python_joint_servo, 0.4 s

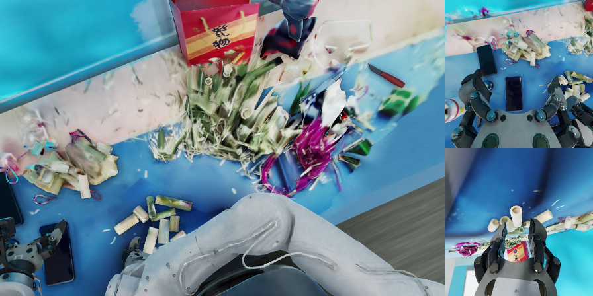R joints -8 -115 -29 -68 -37 -33 74, 306 161 46, 37 -9 -93, 60 79 16, 48. L joints 84 -85 -118 -116 61 -33 -70, 447 352 179, 76 -21 -62, -24 -97 3, 121. Camera 226 -12 1148, 22 -10 -97, -40 -91 0
right.servo_j([-0.132, -2.011, -0.510, -1.184, -0.649, -0.583, 1.286])
right.gripper.move(0.048)
left.servo_j([1.469, -1.483, -2.056, -2.028, 1.065, -0.584, -1.230])
left.gripper.move(0.121)

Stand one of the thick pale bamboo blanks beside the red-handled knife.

right.servo_j([-0.233, -2.010, -0.525, -1.094, -0.753, -0.622, 1.237])
right.gripper.move(0.004)
